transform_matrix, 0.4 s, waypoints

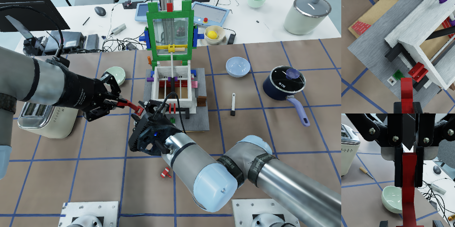R 391 89 365, 71 60 -37, 70 -55 46, 43. L 401 134 401, 25 -40 -88, 70 -55 45, 12. Camera 182 -28 795, 41 4 -91, -2 -100 -6
right matrix: -0.078 0.698 0.712 0.391 0.586 -0.546 0.599 0.089 0.807 0.464 -0.366 0.365; gripper: 0.043
left matrix: 0.668 0.701 0.249 0.401 0.730 -0.552 -0.404 0.134 -0.146 0.452 -0.880 0.401; gripper: 0.012

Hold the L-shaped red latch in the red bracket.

right matrix: -0.078 0.697 0.713 0.392 0.586 -0.547 0.599 0.090 0.807 0.464 -0.366 0.365; gripper: 0.003
left matrix: 0.668 0.701 0.250 0.401 0.730 -0.552 -0.404 0.134 -0.145 0.452 -0.880 0.401; gripper: 0.000
